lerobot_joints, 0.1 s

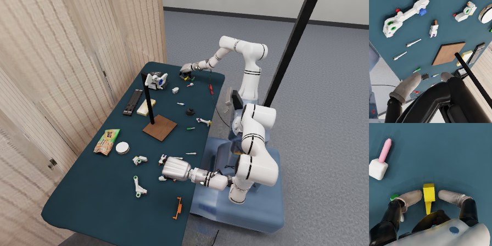R joints 34 -82 6 -46 -51 27 -7, 446 -533 7, 0 -1 -100, 98 -21 0, 26, tips 14 94 120, 4 120 150, -8 77 94, -25 82 78, -43 76 77. L joints -5 -50 2 -108 93 85 7, 296 375 229, 31 -62 -73, 91 -4 41, 28, tips 19 95 118, 44 119 142, 34 76 79, 51 74 70, 61 81 51. Camera 133 785 1053, 15 -63 -76, -97 -24 0
{"right_j1.pos": 34.1, "right_j2.pos": -81.9, "right_j3.pos": 5.6, "right_j4.pos": -46.2, "right_j5.pos": -50.9, "right_j6.pos": 26.6, "right_j7.pos": -6.9, "right_grip.pos": 25, "right_thumb_x.pos": 13.9, "right_thumb_y.pos": 94.4, "right_thumb_z.pos": 119.7, "right_index_x.pos": 4.5, "right_index_y.pos": 120.1, "right_index_z.pos": 150.0, "right_middle_x.pos": -8.0, "right_middle_y.pos": 77.4, "right_middle_z.pos": 93.8, "right_ring_x.pos": -24.7, "right_ring_y.pos": 81.6, "right_ring_z.pos": 77.5, "right_little_x.pos": -43.2, "right_little_y.pos": 75.6, "right_little_z.pos": 77.0, "left_j1.pos": -5.0, "left_j2.pos": -49.9, "left_j3.pos": 1.7, "left_j4.pos": -108.2, "left_j5.pos": 92.8, "left_j6.pos": 85.0, "left_j7.pos": 6.6, "left_grip.pos": 28, "left_thumb_x.pos": 18.9, "left_thumb_y.pos": 94.6, "left_thumb_z.pos": 117.6, "left_index_x.pos": 44.4, "left_index_y.pos": 119.2, "left_index_z.pos": 141.8, "left_middle_x.pos": 34.2, "left_middle_y.pos": 75.6, "left_middle_z.pos": 78.7, "left_ring_x.pos": 50.9, "left_ring_y.pos": 74.4, "left_ring_z.pos": 69.8, "left_little_x.pos": 60.8, "left_little_y.pos": 80.5, "left_little_z.pos": 51.3}

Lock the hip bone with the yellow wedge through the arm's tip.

{"right_j1.pos": 34.3, "right_j2.pos": -82.4, "right_j3.pos": 5.5, "right_j4.pos": -45.5, "right_j5.pos": -51.3, "right_j6.pos": 26.4, "right_j7.pos": -6.5, "right_grip.pos": 20, "right_thumb_x.pos": 14.0, "right_thumb_y.pos": 94.8, "right_thumb_z.pos": 118.8, "right_index_x.pos": 4.5, "right_index_y.pos": 120.3, "right_index_z.pos": 150.0, "right_middle_x.pos": -8.0, "right_middle_y.pos": 77.4, "right_middle_z.pos": 93.8, "right_ring_x.pos": -24.7, "right_ring_y.pos": 81.6, "right_ring_z.pos": 77.5, "right_little_x.pos": -43.2, "right_little_y.pos": 75.6, "right_little_z.pos": 77.0, "left_j1.pos": -5.0, "left_j2.pos": -49.9, "left_j3.pos": 1.7, "left_j4.pos": -108.2, "left_j5.pos": 92.8, "left_j6.pos": 85.0, "left_j7.pos": 6.6, "left_grip.pos": 34, "left_thumb_x.pos": 18.8, "left_thumb_y.pos": 94.7, "left_thumb_z.pos": 117.2, "left_index_x.pos": 44.4, "left_index_y.pos": 118.4, "left_index_z.pos": 141.6, "left_middle_x.pos": 34.2, "left_middle_y.pos": 75.6, "left_middle_z.pos": 78.6, "left_ring_x.pos": 50.9, "left_ring_y.pos": 74.4, "left_ring_z.pos": 69.8, "left_little_x.pos": 60.8, "left_little_y.pos": 80.5, "left_little_z.pos": 51.3}
